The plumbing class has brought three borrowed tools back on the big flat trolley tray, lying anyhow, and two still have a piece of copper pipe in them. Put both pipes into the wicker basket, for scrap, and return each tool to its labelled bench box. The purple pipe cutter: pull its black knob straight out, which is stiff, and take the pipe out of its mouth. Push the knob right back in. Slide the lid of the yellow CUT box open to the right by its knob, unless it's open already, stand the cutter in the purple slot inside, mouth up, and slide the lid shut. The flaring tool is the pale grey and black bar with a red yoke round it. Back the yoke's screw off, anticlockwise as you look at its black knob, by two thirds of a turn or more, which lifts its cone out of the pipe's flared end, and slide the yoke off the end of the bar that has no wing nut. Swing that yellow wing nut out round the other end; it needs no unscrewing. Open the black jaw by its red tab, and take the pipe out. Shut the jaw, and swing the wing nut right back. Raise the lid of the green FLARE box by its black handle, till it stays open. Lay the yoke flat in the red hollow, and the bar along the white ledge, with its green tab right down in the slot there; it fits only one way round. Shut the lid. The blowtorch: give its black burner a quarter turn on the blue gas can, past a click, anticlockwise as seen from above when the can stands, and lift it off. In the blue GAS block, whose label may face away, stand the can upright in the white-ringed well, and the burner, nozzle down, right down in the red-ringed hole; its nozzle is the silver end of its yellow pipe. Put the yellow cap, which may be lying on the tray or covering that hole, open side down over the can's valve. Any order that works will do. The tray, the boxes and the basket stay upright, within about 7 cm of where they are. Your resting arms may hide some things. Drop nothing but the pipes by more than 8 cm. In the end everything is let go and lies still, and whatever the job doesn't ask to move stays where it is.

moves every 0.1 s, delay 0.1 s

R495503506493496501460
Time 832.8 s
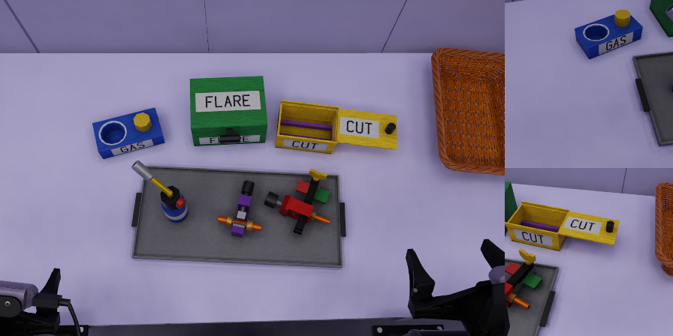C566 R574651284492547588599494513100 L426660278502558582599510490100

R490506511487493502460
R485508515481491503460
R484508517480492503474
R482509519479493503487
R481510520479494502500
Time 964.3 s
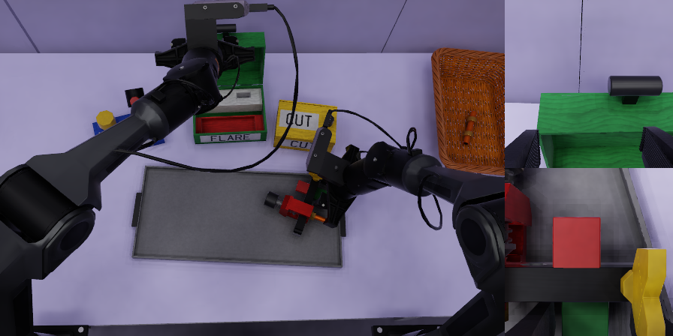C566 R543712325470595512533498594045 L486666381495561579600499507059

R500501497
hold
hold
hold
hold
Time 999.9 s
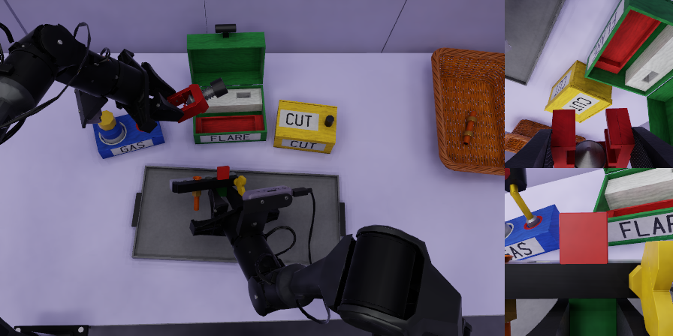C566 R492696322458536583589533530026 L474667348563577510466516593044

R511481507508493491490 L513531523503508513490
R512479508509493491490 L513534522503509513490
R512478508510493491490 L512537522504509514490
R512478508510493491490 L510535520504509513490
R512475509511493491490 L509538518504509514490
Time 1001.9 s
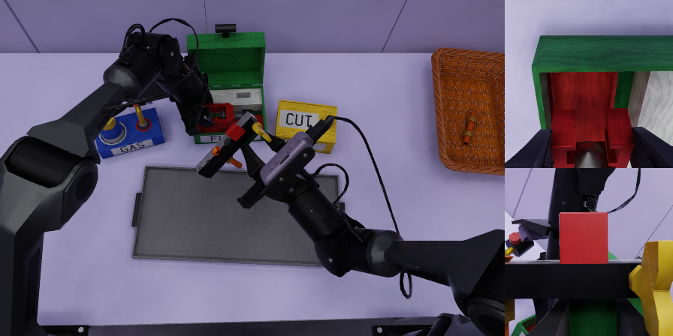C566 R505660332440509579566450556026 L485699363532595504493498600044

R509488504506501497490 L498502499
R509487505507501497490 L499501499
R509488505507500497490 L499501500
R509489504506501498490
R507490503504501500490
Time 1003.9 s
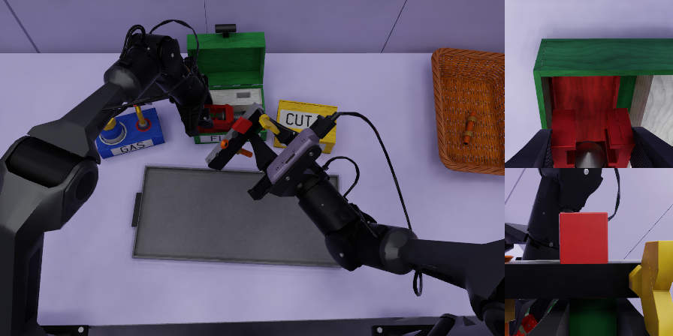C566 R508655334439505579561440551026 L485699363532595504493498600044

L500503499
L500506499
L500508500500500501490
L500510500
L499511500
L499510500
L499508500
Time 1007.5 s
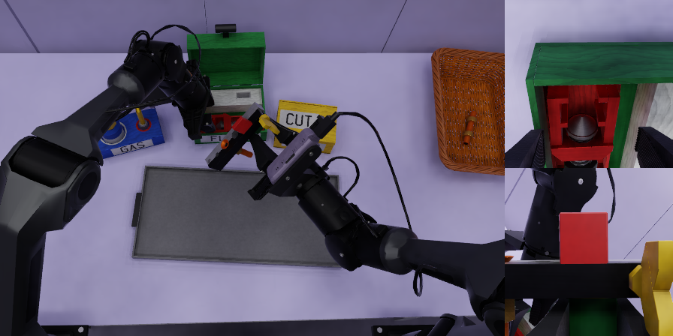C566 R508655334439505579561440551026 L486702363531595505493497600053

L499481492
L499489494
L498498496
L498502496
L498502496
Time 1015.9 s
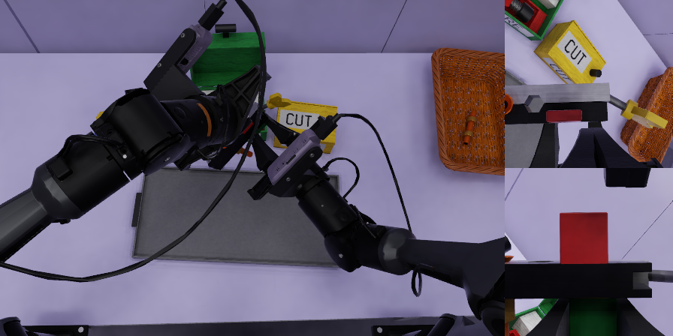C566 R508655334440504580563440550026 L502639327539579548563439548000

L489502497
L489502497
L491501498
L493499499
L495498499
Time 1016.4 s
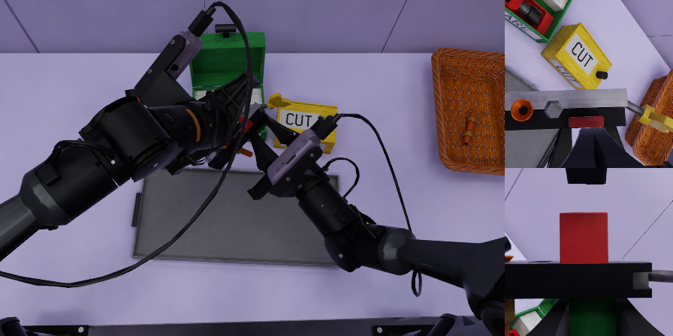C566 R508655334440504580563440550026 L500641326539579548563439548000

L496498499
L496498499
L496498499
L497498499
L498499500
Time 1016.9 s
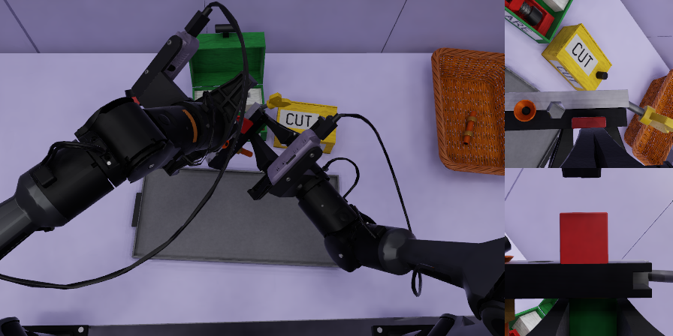C566 R508655334440504580563440550026 L499640326539578548563439548000

hold
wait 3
L500499500500500500540
L500499500500500500540
L500500500500500500528
L500500500500500500509
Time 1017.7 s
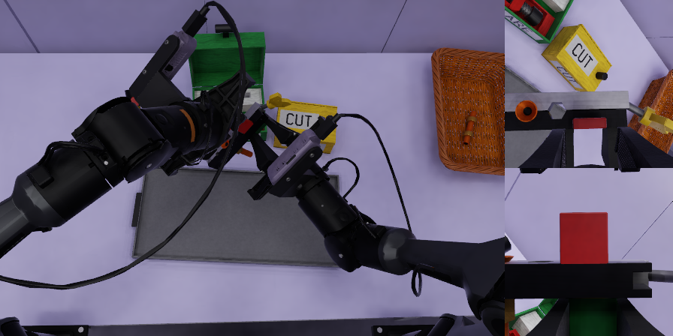C566 R508655334440504580563440550026 L498640326540578548562439548034

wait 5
L503504503
L505508506
L506511507
L505512506
L505514505
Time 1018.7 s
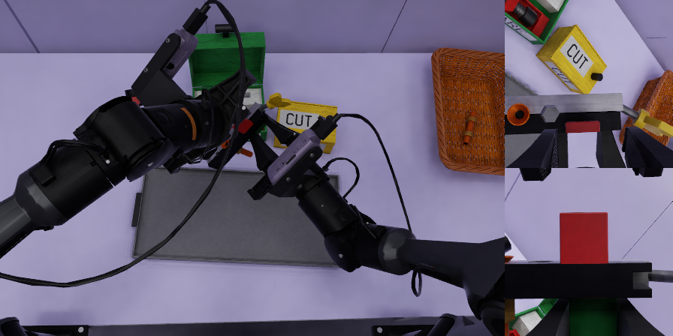C566 R508655334440504580563440550026 L499640327541577549562437547039

L505514505
L505514506
L505514506
L505514506
L504513505
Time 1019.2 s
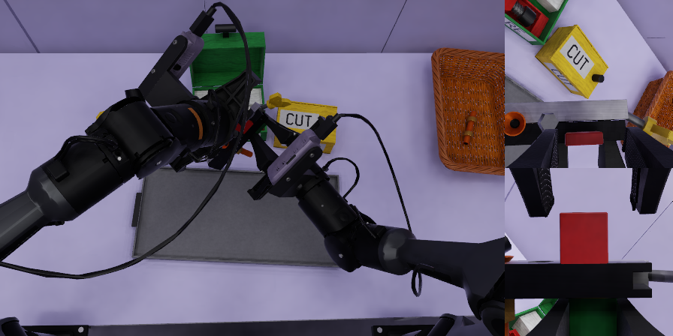C566 R508655334440504580563440550026 L501643329541577549562437547039

L503510503
L502509502
L502508501
L502508501
L502507501
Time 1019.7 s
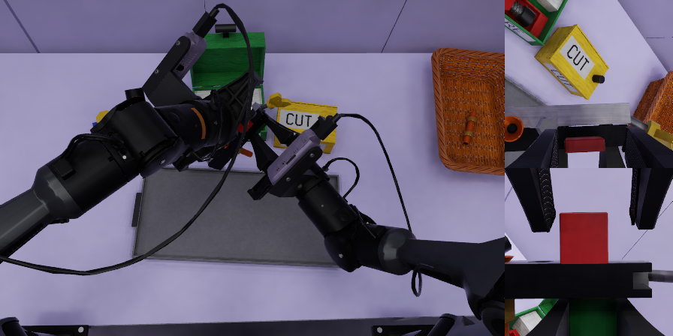C566 R508655334440504580563440550026 L501644330541577549562437547039

L501506501
L500504501
hold
hold
hold
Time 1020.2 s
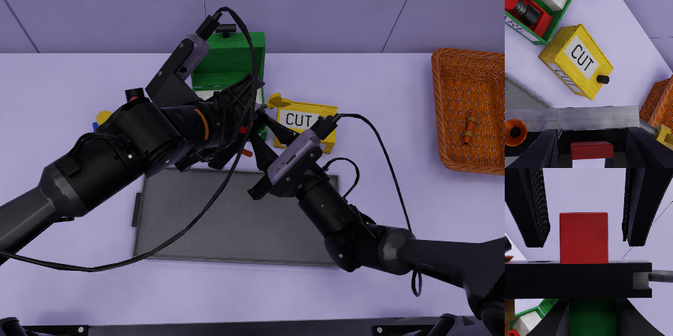C566 R508655334440504580563440550026 L502646330540578548563439548039

L500500500500500499461
L500500500500500499461
L500499500500500499476
L500499500500500500479
L500498500500500500479
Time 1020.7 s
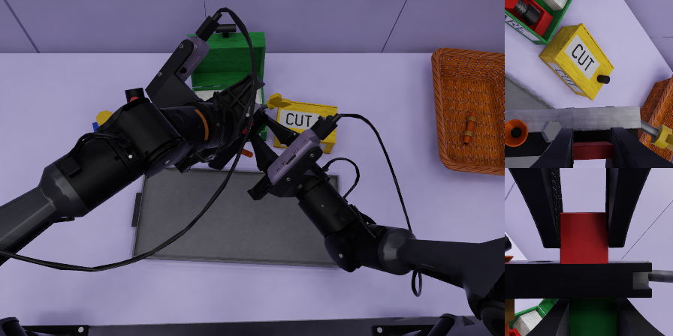C566 R508655334440504580562440550026 L502647330540578548562439548022

L500498500500500500479
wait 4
R500500500500500500514
R500500500500500500514
R500500500500500500511
L501497501
L501496501
L501496501
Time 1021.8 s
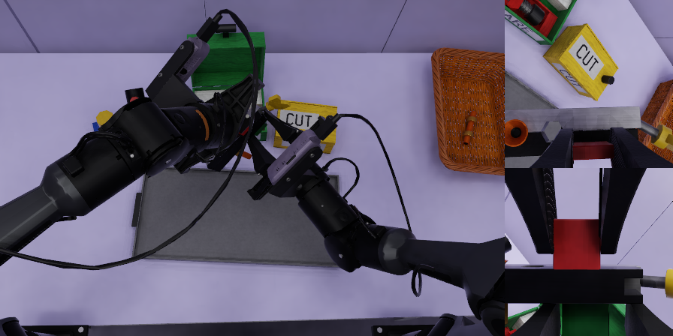C566 R508655334440503580563440550038 L501647330539579547563440549022

R509500489499499500500 L501497501
R517499478498498499500 L501497500
R521504467494494499500 L501497500
R520511464490492498500 L501497500
R517516466488491497500 L501498500
R505521481489493496500 L500498500
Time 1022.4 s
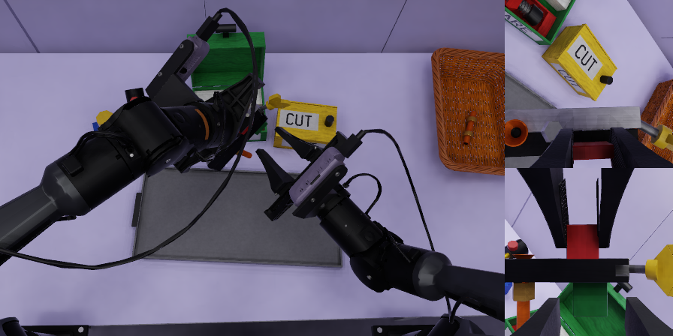C566 R513652323434505575560443556038 L501647330539579547563439549022

R496524493491495497500
R492523500493497497500
R492522502494498498500
R493516503496499499500
R493512503497499499500
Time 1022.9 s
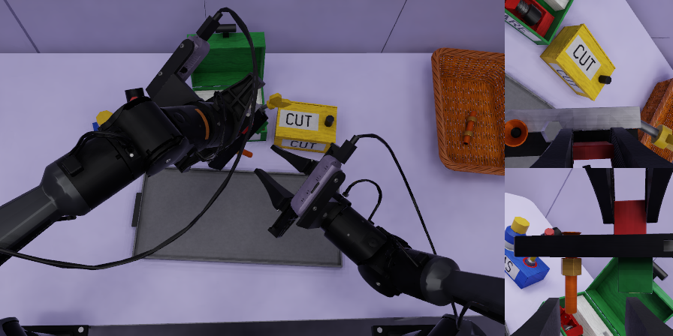C566 R512659320429513569554447565038 L502647330540579548563439549022

R494510503497499499500
R494510503497499499500
R494511502497499499500
R495511502497499499500
R496508501
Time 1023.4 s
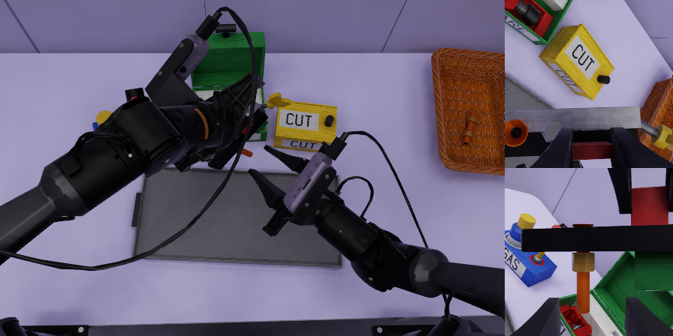C566 R509662321428516568553448567038 L502646330540578548562439548022

R498506501
R499505501
R500505501
R500505501
R500505501
R500504501
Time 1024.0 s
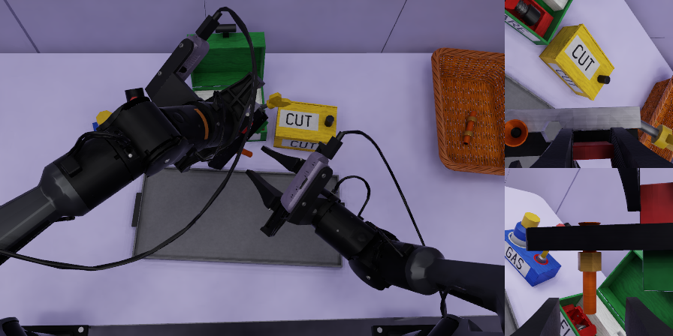C566 R508663321428516567552448568038 L502646330540578548562439548022

R501502501
hold
hold
hold
R496501504501500501489
R493502507501499501489
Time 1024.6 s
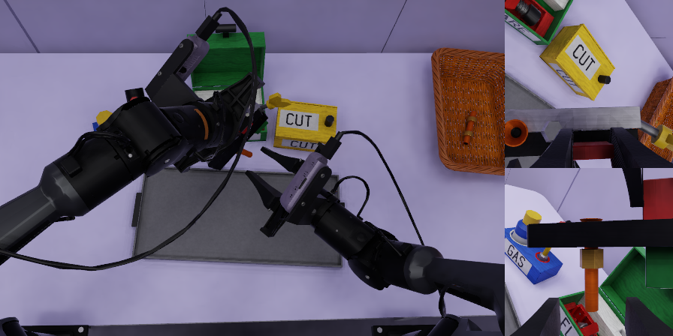C566 R508664321428517567552449569036 L502647330540578548563439549022

R492502509501499501494
R495501507
R496501506
R496501506
R496501507
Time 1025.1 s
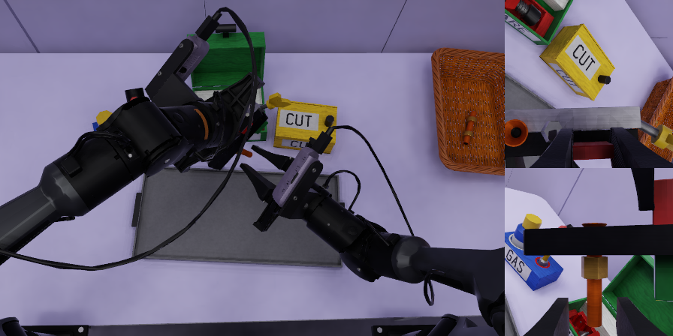C566 R505665324427516566551449569028 L502647330540578548563439549022

R496501507
R495502507501500501500
R497501506
R500500503
R501499502
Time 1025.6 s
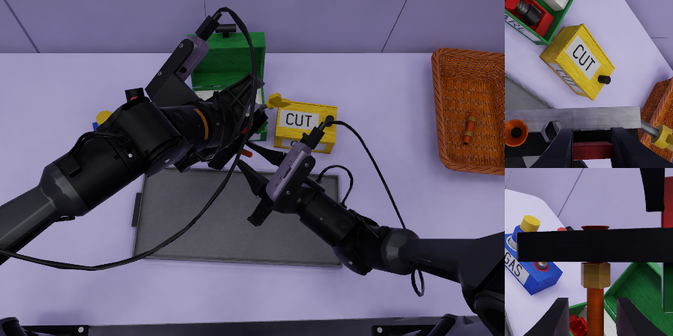C566 R503665326426515566551449569028 L502647330540578548563439549022

R501499502
R502500501
R502500501
hold
hold
R500500500500501500472
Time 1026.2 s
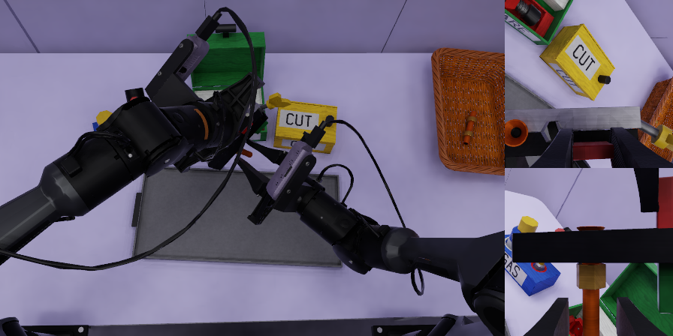C566 R503665326427515566552449569028 L502647330540578548563439549022

R500500500500500500472
R500500500500500500487
R501500500500500500491
R501500500500501500491
R500500500500501500491
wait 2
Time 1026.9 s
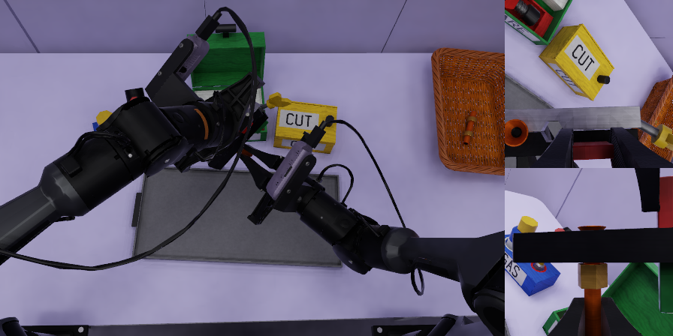C566 R503665326427515566552449568009 L502646330540578548562439548022

L502499496504504500490
L503499491508509501490
L504498488511512501490
L505498486512514502490
L506498485513514502490
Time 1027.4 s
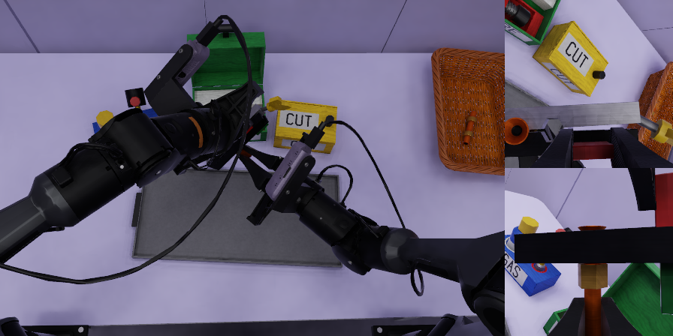C566 R503665326427515566552448568009 L502646328544574550566435539022

L506499485513515502490
L506499485513515502490
L505500485513515503490
L504500489509510502490
L504500489508509501490
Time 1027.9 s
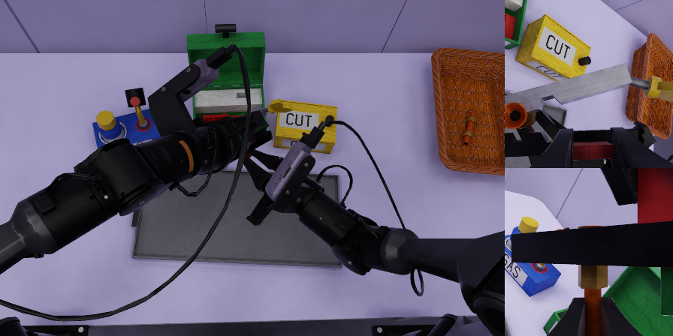C566 R503665326427515566552449568009 L503645323552567553573432514022

L504500489507509501490
L504501489508510501490
L503501489508510501490
L503501488508510501490
L503501488508509501490
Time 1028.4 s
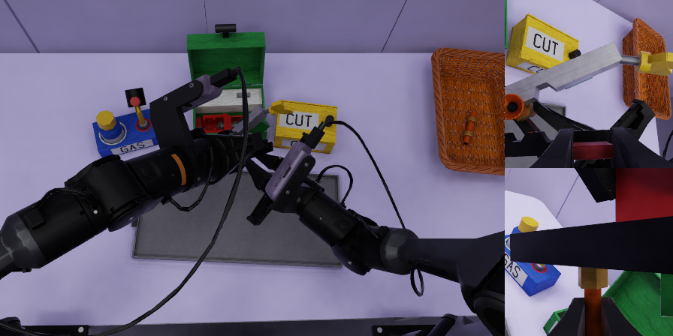C566 R503665326427515566552449568009 L503646320558562553574433497022

L503501491505507500490
L503500494502504500490
L503500496
L503500498
L502500498
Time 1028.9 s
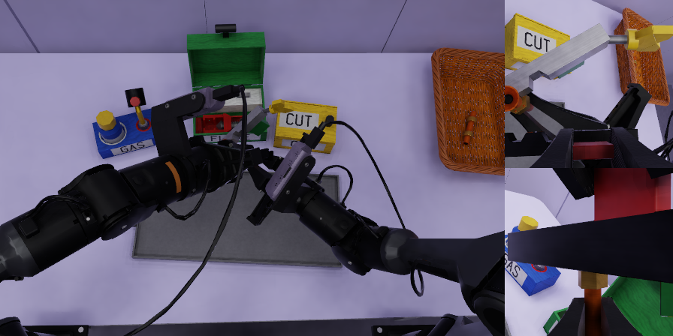C566 R503665326427515567552449568009 L503646317561560553575435488022

L502500498
L502500498
L502500498
L502500499
L502500499
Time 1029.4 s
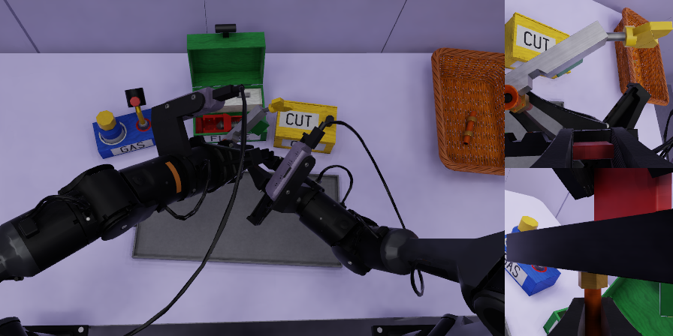C566 R503665326427515567552449568009 L503646317561560552575434488022

hold
hold
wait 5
R503496495
R506493490
R506494491
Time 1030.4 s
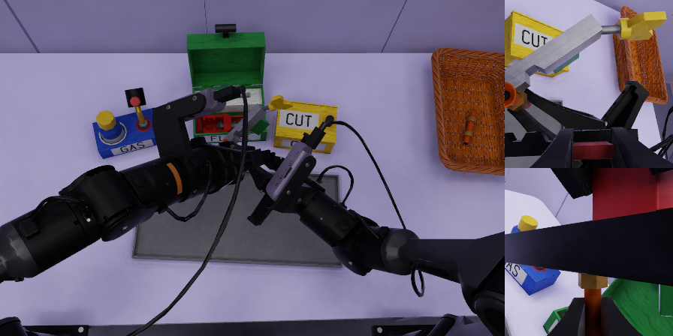C566 R504665326427515567552449568009 L504646317561559552574434488022

R504497494 L498500502
R506504497 L498501502
R510510498 L498501502
R513514498 L498501502
R514518498 L498500501
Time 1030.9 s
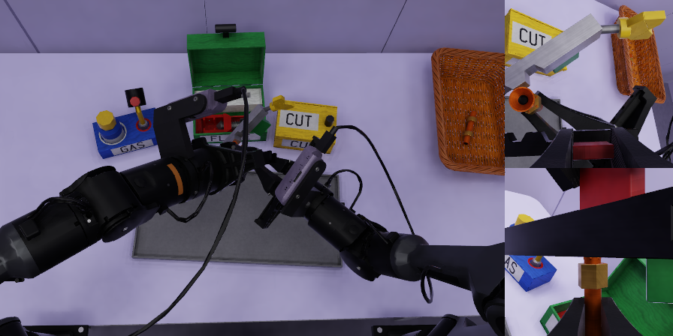C566 R507665325428514568553449567009 L504646316562559552574434488022

R522522498498500495491
R529523498498501490491
R535520501498502487491
R538515503498502486491
R540512504498502485491
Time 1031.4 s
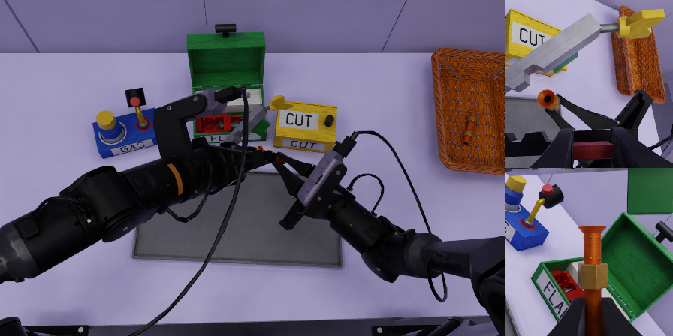C566 R519672327432521571552446566009 L504646316562559552574434488022

R528510501498501489491
R528510502497501490491
R532510505497501490491
R538510508497501489491
R528507506498500492491
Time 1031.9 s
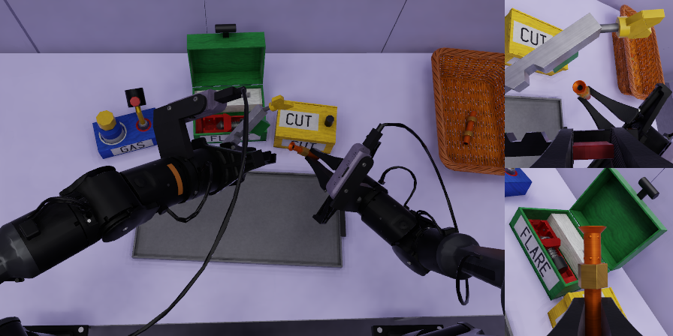C566 R534675330439531573547440565009 L504646316561560552574434488022

R528505508499500492491
R532504510499501492491
R538504513499502491491
R528504509498501492491
R528505509498501492491
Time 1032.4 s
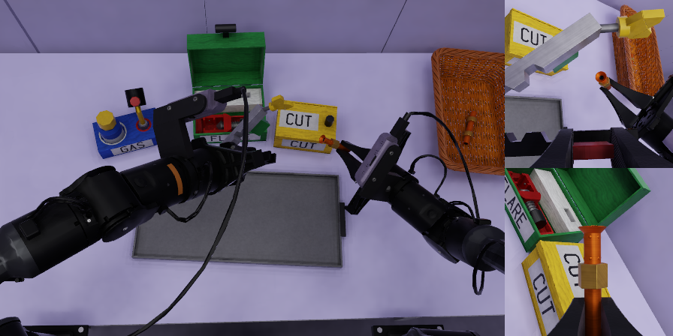C566 R548677335445538574542436564009 L504646316561560552574434488022

R533506511498501492491
R540507514498502491491
R530508510497501493491
R529508510497501493491
R533509512497502493491
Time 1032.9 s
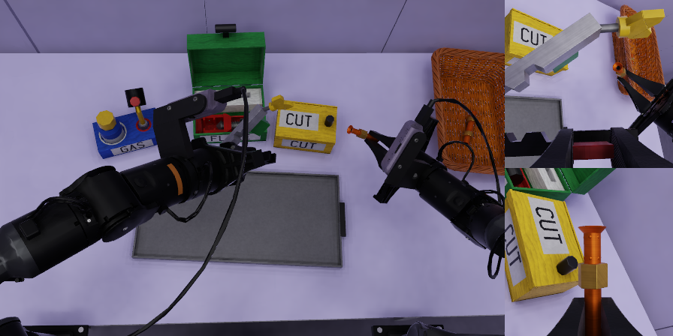C566 R561677340450543575538432563009 L504646316561560552574434488022

R540510515497503492491
R531509511497502493491
R531509511497502493491
R534509513497502493491
R540510516497503492491
